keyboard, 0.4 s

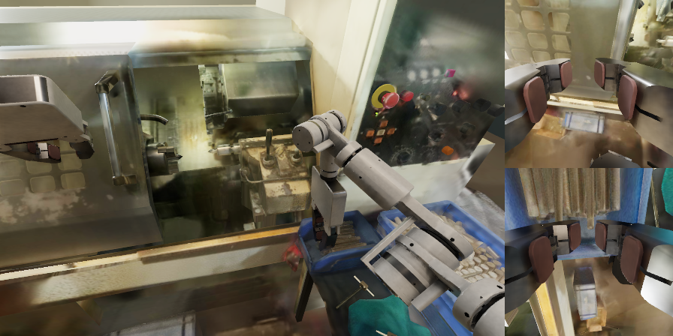R 246 714 510, 9 99 -9, 11 -10 -99, 31. L -407 300 449, -30 72 63, 93 8 35, 44. Base. Camera 806, 0 60 80, 100 0 0

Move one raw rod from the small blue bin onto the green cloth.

R> d1 f4 w1 x1 L> x1
